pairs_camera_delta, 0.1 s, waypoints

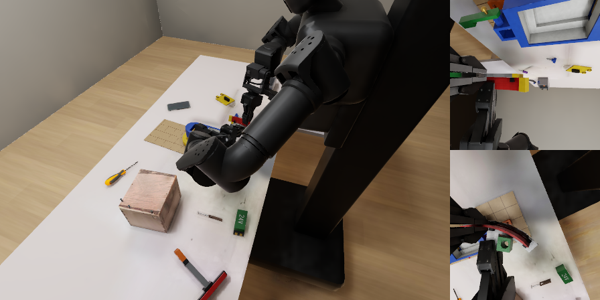R 95 -130 1017, -18 84 51, -67 28 -69, 4. L 67 -89 998, 57 -34 75, 14 -86 -49, 7. Camera 851, 0 -68 -73

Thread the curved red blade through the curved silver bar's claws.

R: position x=+2 y=+2 z=-2 rotation rx=-0.3 ry=+1.7 rz=+0.9 grip=-4 | L: position x=+0 y=+0 z=+0 rotation rx=+0.3 ry=-0.2 rz=+0.5 grip=-7
